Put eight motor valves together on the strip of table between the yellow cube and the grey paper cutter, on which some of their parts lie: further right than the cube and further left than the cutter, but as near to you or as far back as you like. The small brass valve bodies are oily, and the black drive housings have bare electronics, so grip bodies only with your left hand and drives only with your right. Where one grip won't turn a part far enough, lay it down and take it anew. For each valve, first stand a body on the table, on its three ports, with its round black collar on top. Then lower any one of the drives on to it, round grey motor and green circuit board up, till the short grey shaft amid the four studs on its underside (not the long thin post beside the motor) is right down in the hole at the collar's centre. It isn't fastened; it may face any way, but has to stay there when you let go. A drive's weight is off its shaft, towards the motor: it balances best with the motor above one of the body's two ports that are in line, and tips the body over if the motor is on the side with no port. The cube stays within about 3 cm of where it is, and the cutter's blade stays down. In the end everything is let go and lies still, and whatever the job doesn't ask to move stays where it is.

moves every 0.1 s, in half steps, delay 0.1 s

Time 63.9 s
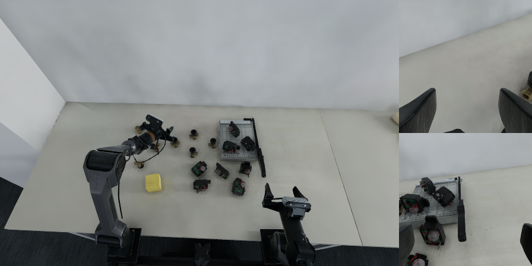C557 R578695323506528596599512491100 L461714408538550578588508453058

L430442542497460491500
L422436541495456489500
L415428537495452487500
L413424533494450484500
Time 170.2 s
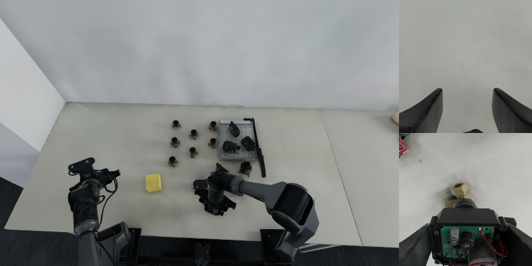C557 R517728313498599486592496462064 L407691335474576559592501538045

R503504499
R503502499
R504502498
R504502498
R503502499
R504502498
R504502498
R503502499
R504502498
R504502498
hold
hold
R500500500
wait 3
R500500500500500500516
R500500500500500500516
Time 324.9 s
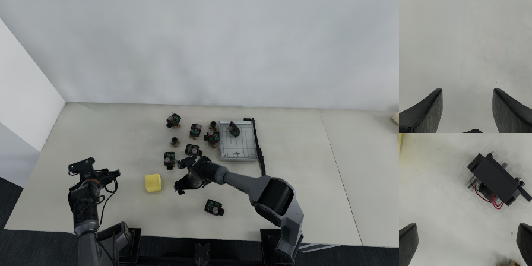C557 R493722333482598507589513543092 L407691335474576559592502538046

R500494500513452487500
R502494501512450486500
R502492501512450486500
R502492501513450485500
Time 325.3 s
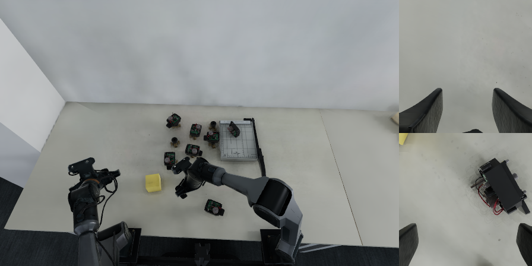C557 R492722333486599509576504565092 L407691335474576559592502538046

R502492501513452485500
R501494503509466490500
R501494503504482493500
R501494503501494498500
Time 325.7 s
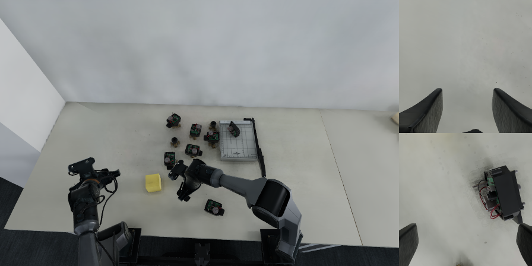C557 R492721333491599512559496581092 L407691335474576559592502538046

R499494502
R498494503
R499494502
R499496502
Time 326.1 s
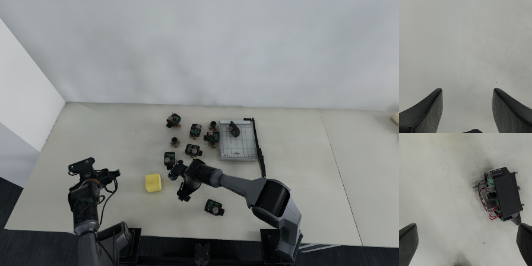C557 R492721333491599512558496582092 L407691335474576559592502538046

hold
hold
R501498503503484495500
R502496501508468491500
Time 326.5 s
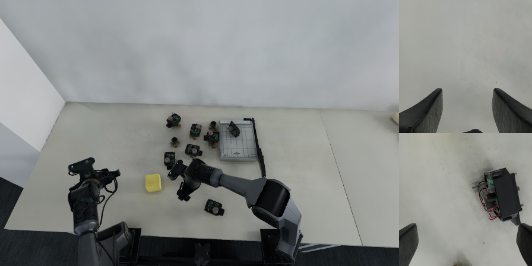C557 R492720334491599512557495582092 L407691335474576559592502538046

R502496501511458488500
R500498500512454486500
R500496500511454483500
R502496501511454483500
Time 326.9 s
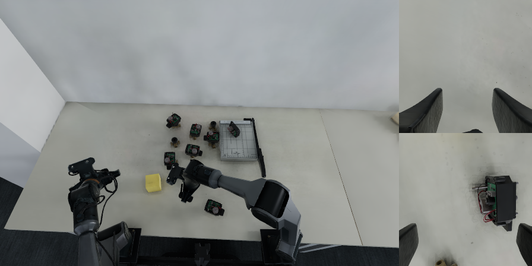C557 R492720334494599515537488592092 L407691335474576559592502538046

R502496501511454483500
R501496503510454482500
R501496503510454482500
R501494503510454482500
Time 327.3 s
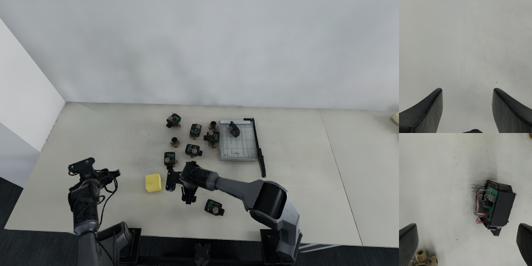C557 R492719334498598520510481598092 L407691335474576559592502538046

R502494504510454482500
R501494503510454482500
R501492503508454481500
R501492503508454481500
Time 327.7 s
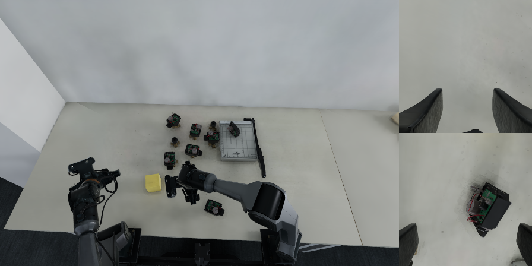C557 R491717334501597524482476595092 L407691335474576559592502538046

R499492504509454480500
R499492504509454480500
R499492504509456480500
R499490504509456480500
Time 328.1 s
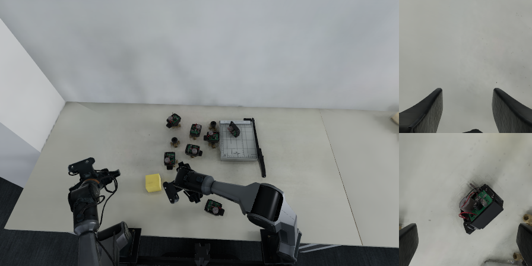C557 R491716335504595530455475586092 L407691335474576559592502538046

R499490504507456478500
R499490504507456478500
R499490504508456477500
R499488504508456477500
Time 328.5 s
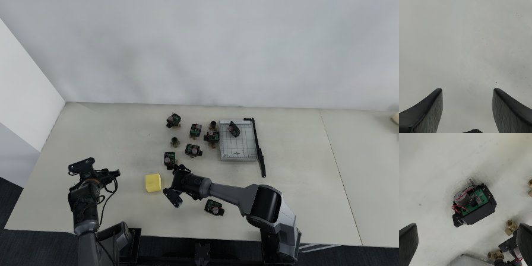C557 R490714335507593535433479571092 L407691335474576559592502538046

R498488506507456476500
R498488506507456476500
R498488506508456474500
R498488506508458474500
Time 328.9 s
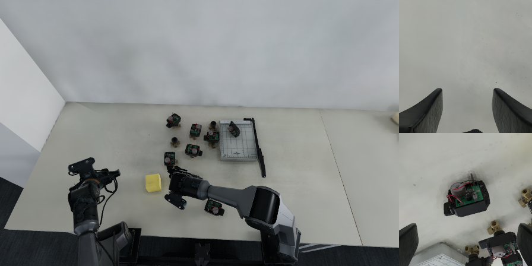C557 R490712336509591540417485553092 L407691335474576559592502538046

R500500507506468480500
R500512507505480486500
R502518508502488489500
R501522506501490491500
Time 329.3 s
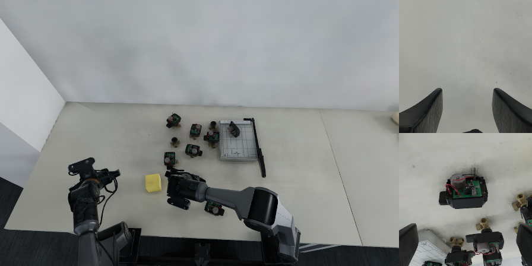C557 R489712337511589545407494535092 L407691335474576559592502538046

R500522507502490494500
R500522507502492494500
R501522506502492494500
R499518504502494497500
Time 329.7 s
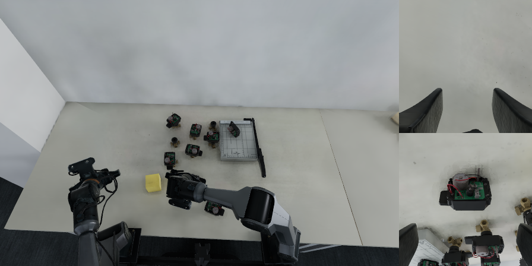C557 R490714338513588546405498532092 L407691335474576559592502538046

R501512503
R500508500
R500508500
R500506500
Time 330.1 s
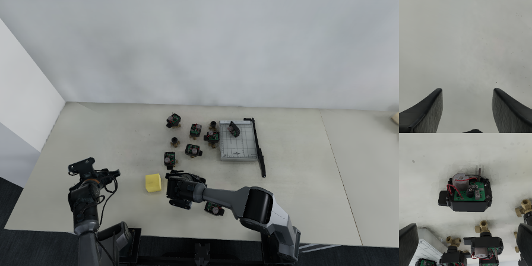C557 R490715338514587547405499530092 L407691335474576559592502538046

R501506498
R501506498
hold
hold
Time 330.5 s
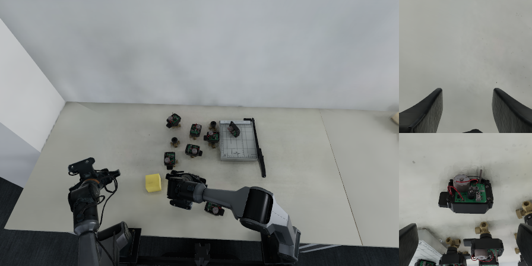C557 R490716338514587547404499529092 L407691335474576559592502538046

hold
hold
R499526509497502501500
R498554518
R499548516
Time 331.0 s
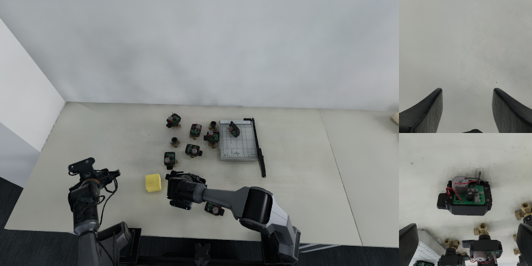C557 R489718338513588547404499529092 L407691335474576559592502538046

R505552518
R504550519
R505550521
R507546519499506502500
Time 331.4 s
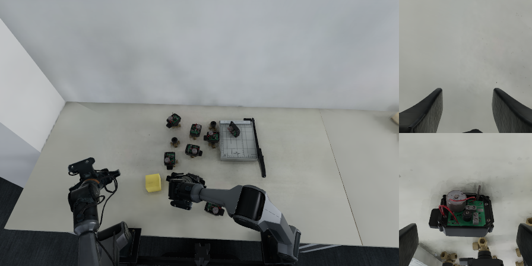C557 R489727340513588546404499528092 L407691335474576559592502538046

R504530515
R505522513
R507520512
R508520510
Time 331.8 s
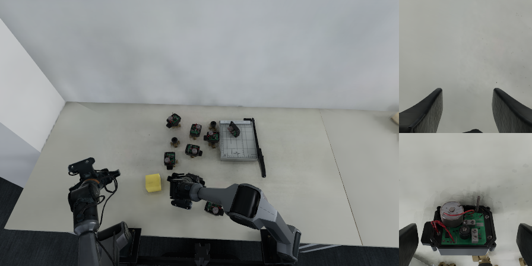C557 R489732342512588545404498529092 L407691335474576559592502538046

R508522510
R508518510
R505518511
R507518512
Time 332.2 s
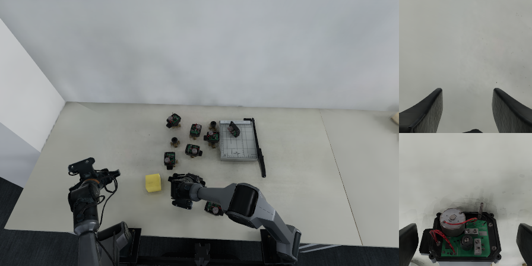C557 R490735342513588545404499530092 L407691335474576559592502538046

R506514509
R507508507500502500485
R506504506501502498485
R506502506500502500493
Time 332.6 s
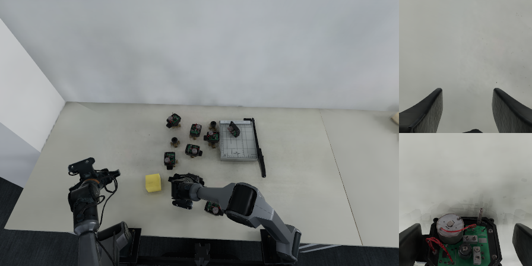C557 R490737343512588545404498529085 L407691335474576559592502538046

R506502506
R506502506
R505502503
hold
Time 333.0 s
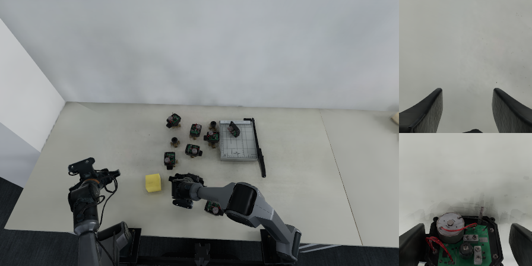C557 R490737344512588545404498529078 L407691335474576559592502538046

hold
R500502500500502500473
R500500500500500500473
R500500500500500500487
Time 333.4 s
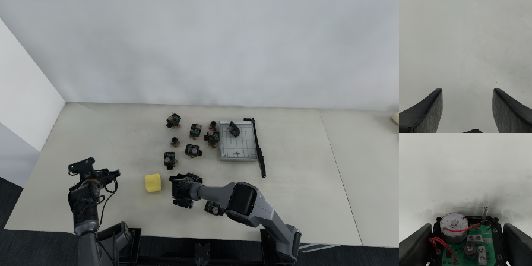C557 R490737344513588545405498530065 L407691335474576559592502538046

R500500500500500500487
R500500500500500500487
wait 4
R504472498499504502490
R505442496496506502490
R511444491487516508490
R513450487478524514490
R512468486474530521490
